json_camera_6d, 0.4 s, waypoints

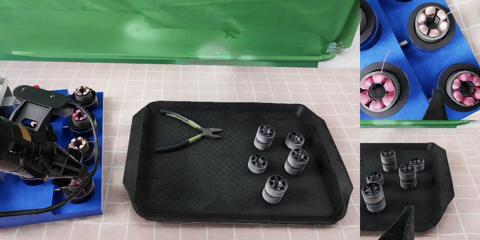R 313 150 393, -3 -49 87, 100 0 4, 100. L -189 74 484, 11 32 94, 95 24 -19, 51. Camera 521, 2 -68 -73
{"right": {"position": [0.313, 0.150, 0.393], "rotation": [0.017, -0.874, -0.486, 0.999, -0.001, 0.036], "gripper": 0.100}, "left": {"position": [-0.189, 0.074, 0.484], "rotation": [0.290, -0.916, 0.278, 0.951, 0.243, -0.191], "gripper": 0.051}}

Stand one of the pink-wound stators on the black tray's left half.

{"right": {"position": [0.313, 0.150, 0.393], "rotation": [0.017, -0.874, -0.486, 0.999, -0.001, 0.036], "gripper": 0.100}, "left": {"position": [-0.184, 0.098, 0.519], "rotation": [0.293, -0.914, 0.282, 0.950, 0.245, -0.194], "gripper": 0.050}}
